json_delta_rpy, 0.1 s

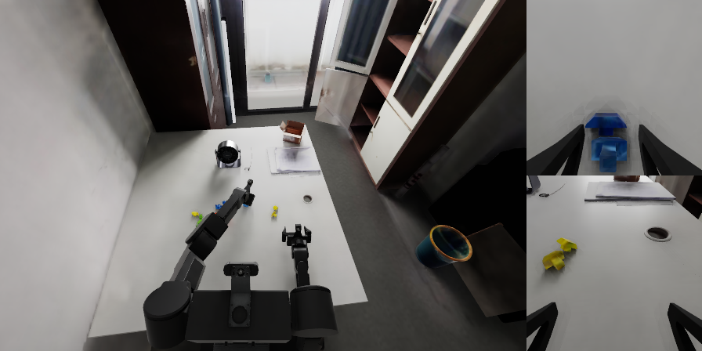R 437 -235 61, 93 0 -36, 1 -100 2, 99. L 635 22 32, 37 -17 -91, -40 -92 1, 49. Camera -98 -53 1158, 63 -1 -77, -1 -100 1

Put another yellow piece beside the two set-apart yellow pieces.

{"left": {"position": {"x": -3.7, "y": 8.3, "z": 8.5}, "rotation": {"roll": 0.2, "pitch": -0.9, "yaw": -3.6}, "grip": 0.64}}
